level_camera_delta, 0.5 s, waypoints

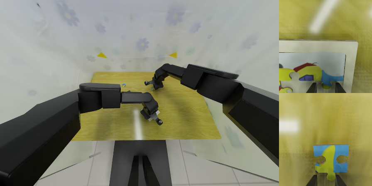R 151 577 378, 2 100 0, -15 1 99, 17. L 71 579 150, 2 100 2, -78 3 -62, 18. Base. Camera 596, 1 87 49, 100 -1 0

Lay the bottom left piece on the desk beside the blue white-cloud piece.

R500496498500500500501 L500505501499499500501 B500500500
